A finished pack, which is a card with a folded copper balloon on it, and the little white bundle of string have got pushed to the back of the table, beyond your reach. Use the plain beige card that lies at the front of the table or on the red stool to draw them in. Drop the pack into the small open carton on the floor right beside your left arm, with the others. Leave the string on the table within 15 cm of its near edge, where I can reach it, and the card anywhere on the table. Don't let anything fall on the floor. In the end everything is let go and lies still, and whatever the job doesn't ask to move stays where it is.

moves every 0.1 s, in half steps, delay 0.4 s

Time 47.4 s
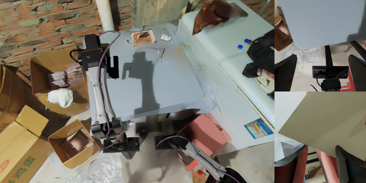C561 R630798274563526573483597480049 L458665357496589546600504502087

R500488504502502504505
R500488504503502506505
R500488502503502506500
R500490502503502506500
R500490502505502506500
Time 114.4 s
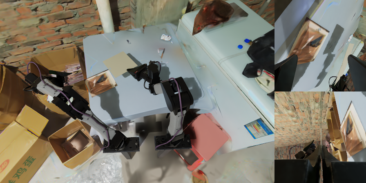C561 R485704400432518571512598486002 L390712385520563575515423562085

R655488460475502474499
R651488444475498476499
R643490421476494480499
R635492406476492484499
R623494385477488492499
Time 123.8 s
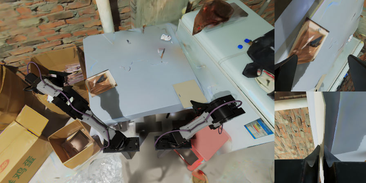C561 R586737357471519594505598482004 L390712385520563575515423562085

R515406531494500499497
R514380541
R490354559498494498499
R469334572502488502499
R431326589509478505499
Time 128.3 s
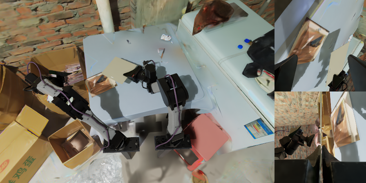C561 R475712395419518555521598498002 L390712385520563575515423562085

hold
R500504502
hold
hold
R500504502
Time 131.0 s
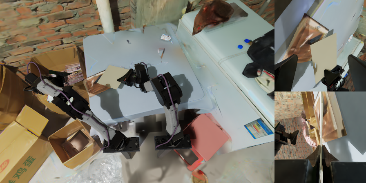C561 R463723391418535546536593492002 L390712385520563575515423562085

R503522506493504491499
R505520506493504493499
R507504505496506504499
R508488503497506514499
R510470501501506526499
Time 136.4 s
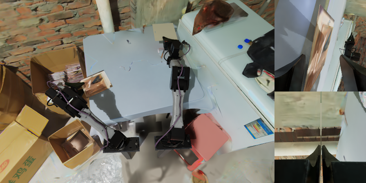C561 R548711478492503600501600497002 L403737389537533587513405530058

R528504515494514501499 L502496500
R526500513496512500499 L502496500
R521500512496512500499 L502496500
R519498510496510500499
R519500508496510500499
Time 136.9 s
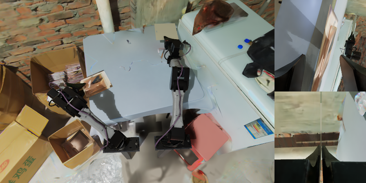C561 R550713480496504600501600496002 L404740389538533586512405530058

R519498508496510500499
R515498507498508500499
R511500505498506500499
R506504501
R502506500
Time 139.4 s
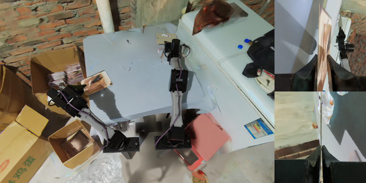C561 R553729483501528596498596472002 L405736389541530586508405529014

R495502430484498498499 L482430500505500508491
R496502424484498498499 L484430498507500507491
R496504422482498498499 L484428500509500509491
R496504418482498498499 L484428500511502509491
R495502414482498498499 L484430500513502509491
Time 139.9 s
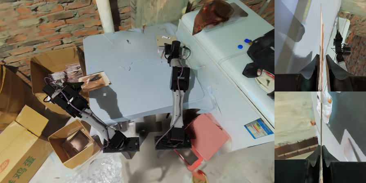C561 R553728476501531595498595469002 L404728390540533585509406532010

R494502406482498498499 L484432500513502509491
R494502402480496498499 L484434500513502509491
R495502408480496498499 L484434500513502509491
R493504414482496498499 L484434502513502509491
R492506426482496498499 L486436499515502509491
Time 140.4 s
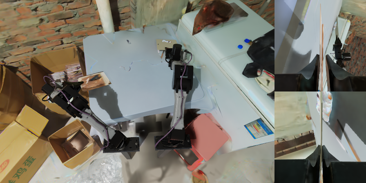C561 R553726463502536593497593464002 L404727389540535585508407535010

R491508435484496498499 L488440501515502507491
R492510444484496498499 L494452501513502505491
R493510448486496497499 L500472502508504501491
R493510454486496497499 L506488501506504495491
R494512458486496499499 L508498499503504494491
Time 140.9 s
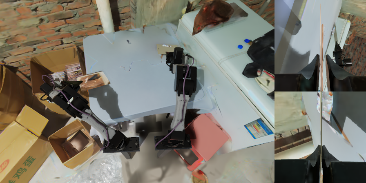C561 R553724450502541591497591459002 L402724389539535585511406534010

R494512462486496499499 L506502499
R494512462486496499499 L504506500
R494512462486496499499 L502508500
R494512462486496499499 L500510500
R494512464488496499499 L500510500
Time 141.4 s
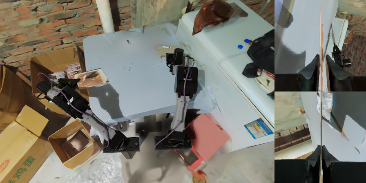C561 R552724447502543590497590457002 L401718390539532587513405529010

R495512466488496499499 L500510500
R495512466488496499499 L500510500
R495512466488496499499 L500510500
R493512473488496499499 L500510500
R494514482490496499499 L500510500
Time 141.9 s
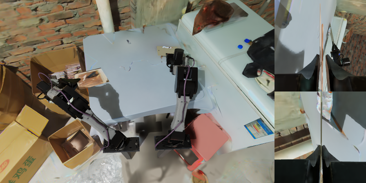C561 R552723446502543590497590457002 L401717389539531586513405529010

R495516488492496499499 L500510500
R495514490494498501499 L500510500
R495512492 L500510500
R495512494 L500508500
R496512496 L500506500
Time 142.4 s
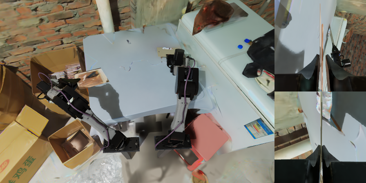C561 R552723444502545589498589455002 L401717389539531586513405528010

R496512496
R496512496
R496510496
R496510496
R496510496
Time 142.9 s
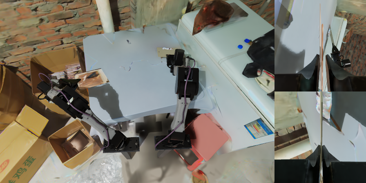C561 R552723443502546589498589454002 L401718389540531586512405529010

R496510496
R498510496
R498510496
R498510496
R498508496
R498508498
R498508498
R498506498
R498506498
R498506498
R498506498
R498506498
R498506498
R500504500
R500504500
R500504500
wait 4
R499502492 L489494495500496500491
R498500484496500500499 L479486490498492500491
R499498466494500499499 L462474480496486500491
R499496448492500499499 L447462471494480501491
R498492424488500499499 L421444456490468499491
R501490409486502499499 L404428441486458497491
R504490397484502500499 L388418423477444494491
R507488393482504498499 L378408408471434493491
R509488391482504498499 L379416400467428489491
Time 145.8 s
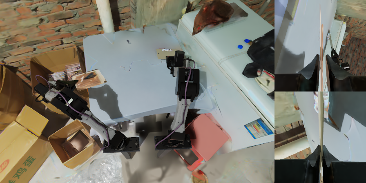C561 R551723437501548588498588452002 L396718386535532588510405531010

R511490388482504498499 L383436393462422486491
R511492388480506498499 L394470390458418478491
R511492388480506498499 L402496385457416472491
R511492388480506498499 L412516382457416470491
R513494386480506498499 L415528378457414472491
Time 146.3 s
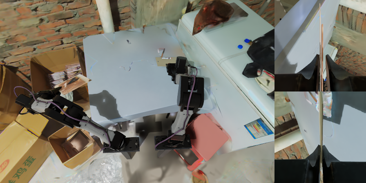C561 R549720417498555583499583445002 L374712369506545589489412546010

R512494384480508498499 L425546375457416474491
R510496384480508498499 L433562372457416474491
R511496386479508496499 L447590373457418474491
R511496388479506496499 L459616372457420472491
R512498396479506496499 L471644374457424474491
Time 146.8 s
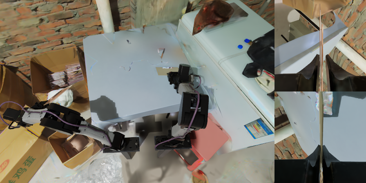C561 R549716395498563577499577437002 L356720347478569569449432552010

R512500402481506496499 L473662378458428478491
R511502414481506496499 L482674387460436484491
R510504421483506496499 L485674397463442490491
R511504429483506496499 L493666414470454497491
R511506433485506495499 L499658430474462505491
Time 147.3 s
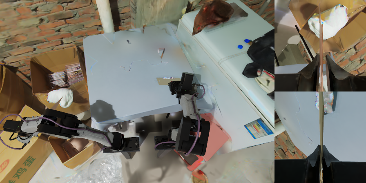C561 R548713374498571571499571429002 L349739325469588536418456538010

R512506440485506495499 L499632448481472508491
R510506445487506495499 L496610462485480512491
R511508455489506495499 L481592472489484515491
R512508461489506495499 L475586476491486515491
R513508471491506495499 L476602478491488515491
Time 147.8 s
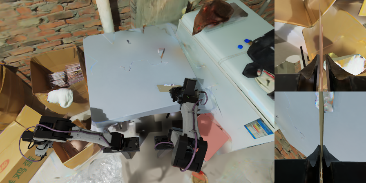C561 R548712361497575566499566425002 L354774311477596513406474522010

R512508477491506495499 L474614479491488513491
R513504485497508494499 L466618479491490515491
R513498493501508494499 L462616482494490517491
R515486507515508492499 L460600482494490517491
R516476518525508493499 L462586482493490515491
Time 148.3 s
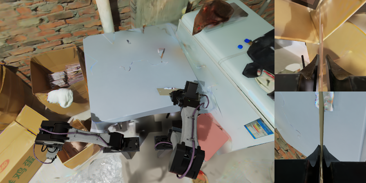C561 R548711356497577564499564423002 L357798309477597510405475520010

R517466530534508495499 L464562482493490513491
R516452543542506494499 L466546481493490513491
R517438553548506493499 L470532481493490513491
R518430558550506493499 L474526481493490511491
R520426560550508493499 L476520480493490509491
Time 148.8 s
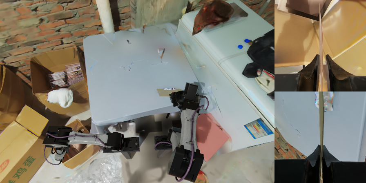C561 R547712354497575566499566425002 L357822309476596510405474520010

R522420560550508493499 L476514480493490509491
R524418558548510493499 L478508480493490509491
R524418558547510491499 L480506480493490509491
R526418556545510491499 L480506482493490507491
R526418556545510491499 L480506482493490507491
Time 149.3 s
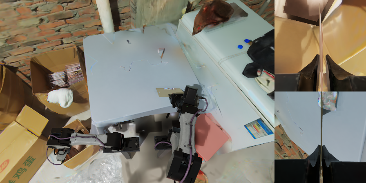C561 R546713355495570571499571430002 L356830309474596510406472520010

R526416554543510492499 L480502480493490507491
R526416554543510492499 L484502482493490507491
R525416552541510492499 L484500482493490507491
R525416552541510492499 L484500482493490507491
R523418552541510492499 L486500483494492505491
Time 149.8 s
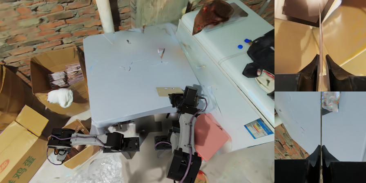C561 R546713356495568573499573431002 L355831309473596510406471520010

R523420550541508490499 L491500487496494504491
R521428546537506488499 L495502492
R518440540531504489499 L498500496
R515450533525502489499
R513458527519502492499 L504502502
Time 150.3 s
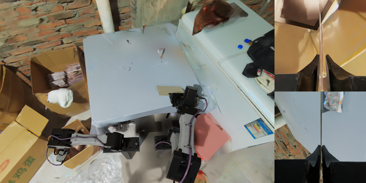C561 R547711357496566575496575434002 L354831308471595507406470517010

R510466521515502492499 L506502501
R508472517512500495499 L506502501
R505478512510500495499 L506502501
R501486506 L506502501
R500496502 L506502501
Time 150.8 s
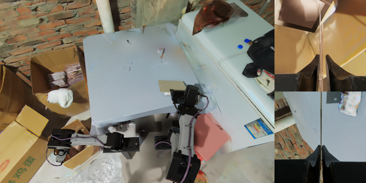C561 R548706361499558581497581442002 L352831307469595506406469516010

L506502501
L506502501
L504502502
hold
hold
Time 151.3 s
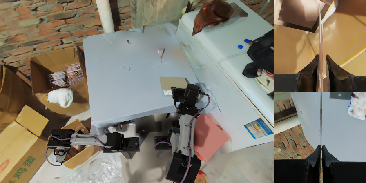C561 R549703363501554584498584446002 L353831307469595506406469516010

hold
R494504505 L500500502500500500540
R493504513500498500499 L500500502500500500540
R489506529504498502499 L500500502500500500530
R483506546508498501499
R476512565512498503499
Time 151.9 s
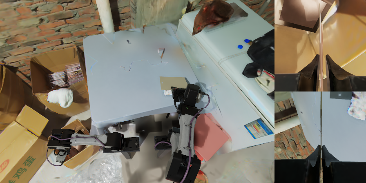C561 R550703363501554584498584446002 L353832307470595506406469516015

R476514577516500502499
R475516589520502502499 L500496500
R474520595522502504499 L500494500
R476516597526502503499 L500484500
R478512597528502503499 L496472500
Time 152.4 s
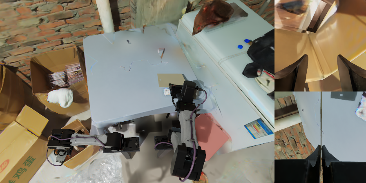C561 R546704370498551586501586449002 L353832307470595506406469516049

R480504597530502503499 L490444503500500502505
R478492601532500503499 L474412505501500506505
R479486607537500504499 L457370508501500512508
R479488607537498504499 L435338511502500518505
R479498605535498505499 L435330515500504520507
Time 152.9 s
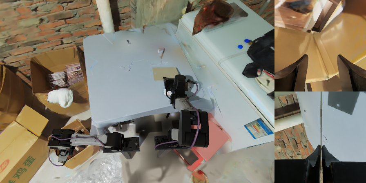C561 R540713388496546589502589454002 L358834306474596506405473516050

R478502601533498505499 L446340520498508520500
R481504594533496505499 L468356523488526521507
R483508586528496503499 L483366528480544522500
R485510570524496504499 L487372527469564529506
R486512556521496504499 L481370526463576536500
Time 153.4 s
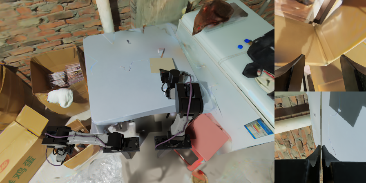C561 R537717409494532594503595468002 L360816306474596506405474516060

R486516536512496503499 L476374523460584540505
R484524522504496504499 L474378523458590542500
R485538510494496503499 L476382523456592545505
R486552503484496502499 L478384524454592545500
R488560497480496502499 L481384526455592547505
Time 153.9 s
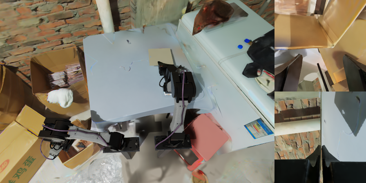C561 R536720426493517598503598483002 L364798311468595504417470546069

R487568495476496502499 L479382528455594547500
R487572491474496501499 L483380532457592547505
R489574489474496501499 L486378536459590546500
R489570489476496500499 L490378539462582544505
R489564489478496502499 L492382543468574541500
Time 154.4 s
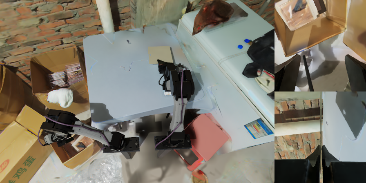C561 R535720430493516599503599485002 L369784316455589507461474588076

R489560487480496502499 L492392541475560535505
R489556487482496502499 L494400539481548530500
R489554487484496502499 L493414533487534526500
R489552487484496502499 L499426528490526519500
R489552487484496502499 L498438520493516515500
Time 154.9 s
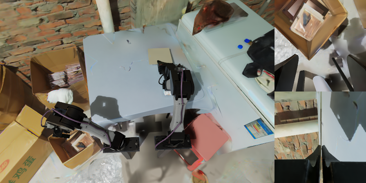C561 R535723430493521598503598480002 L373769322446583514512491599082

R489544489486496501499 L498444516495512513500
R491528491490498501499 L497450510497508510500
R493514493 L497452508497506508500
R495506494 L497452508497504508500
R498506496 L497452510497504508500
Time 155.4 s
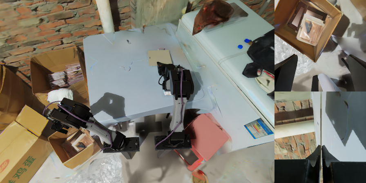C561 R535728429493525597503597475002 L375761327442579519530499595085

R498506496 L495454509497504510500
R498506496 L492458505497504510500
R498506496 L492460501497502510500
R498506496 L490460501497502510500
R500506496 L490460503499502510500
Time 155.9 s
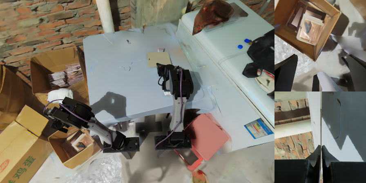C561 R534729429492527596503596473002 L376759328442579520532500595085

R500506496 L488462503499502508500
R500506496 L494478503
R500506496 L500494500
R500504496
R500504496
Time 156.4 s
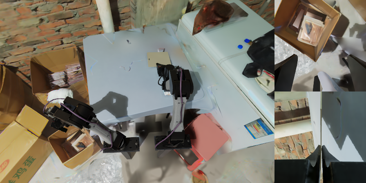C561 R534729429492527596502596473002 L375756329440577520532501595085

R500504496
R500504496 L496498500
R500506496 L496498502
R500504496 L496498502
R500504496 L496498502
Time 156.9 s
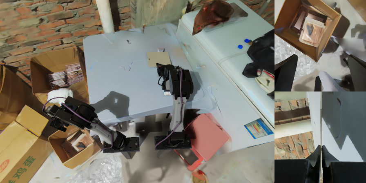C561 R534729429492527596502596473002 L375754328439577519533502594085

R500504498 L496498502
L496498500
L496498500
L496498502
L496498502
R500502500500500500514 L496498500
R500502500500500500511 L496498500
R500498502502500500508 L496498500
R503482510508500499500
R503480510510500499500
R503480510508500499500
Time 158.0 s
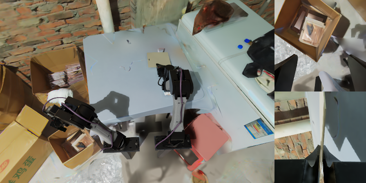C561 R534731428492529595502596471008 L375754328439577519533502594085

R503482510504500500500
R503486510500500500500
R503492512486500499505
R503500512474500497505
R503500514463500496508
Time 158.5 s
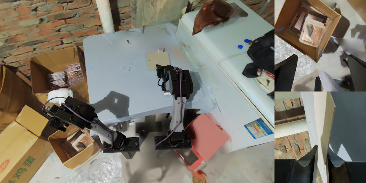C561 R534733427492531595503595469013 L375754329439577520533502594085

R503496510457500496505
R503490508457500496507
R504492502459502496500
R505492487469502495500
R506494475478502496500
R507492451484502498500
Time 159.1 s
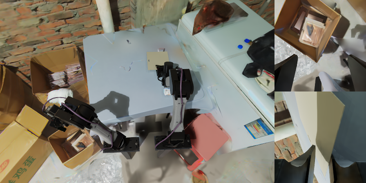C561 R534738428492549587504587451022 L375754329439577520533502594085

R507492435488502497500
R510486419490502497512
R512478416490502497512
R514454422488502497527
R515430426486502497521
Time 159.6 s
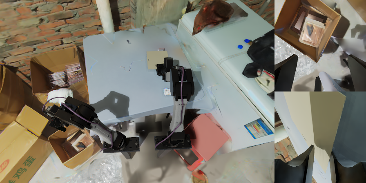C561 R534738427492561579505580440025 L375754329439577520533502594085

R514404438486502497526
R510392443486502497515
R509408451484502498516
R508416463484502498508
R509428473488502497509
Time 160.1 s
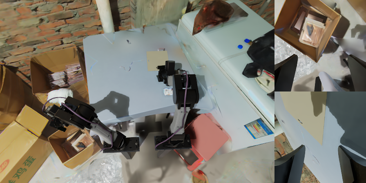C561 R534730413492565576506576435059 L375754329439577520533502594085

R510436475490502497505
R510444477492502499505
R508446483494502499500
R509448487
R509452491
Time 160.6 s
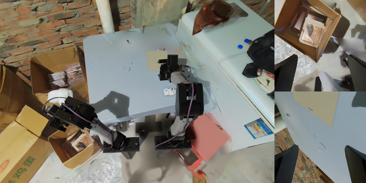C561 R534715407492569571507572431081 L375754329439577520533502594085

R509454491
R509452493
R510452497
R508452499506504499500
R508454499506504499500
